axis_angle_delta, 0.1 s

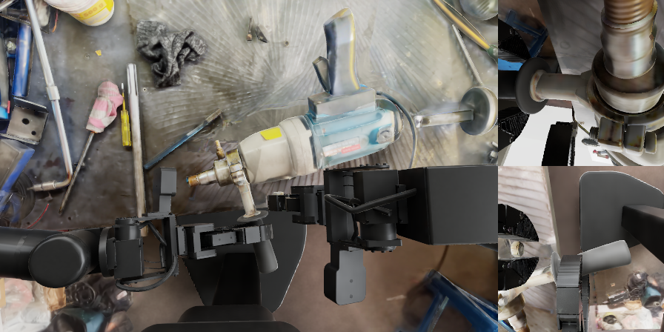R 218 -107 82, -9 38 -92, 3 92 38, 19. L 158 -67 45, -1 -86 -51, 14 -51 85, 55. Camera 303 -56 716, -3 1 -100, -3 -100 -1

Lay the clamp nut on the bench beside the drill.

right position: -0.3 -0.1 -1.5; rotation: 0.83 0.36 -0.43 2.5; gripper: 0.3
left position: 0.0 0.0 0.0; rotation: 0.24 -0.06 -0.97 0.1; gripper: 2.5
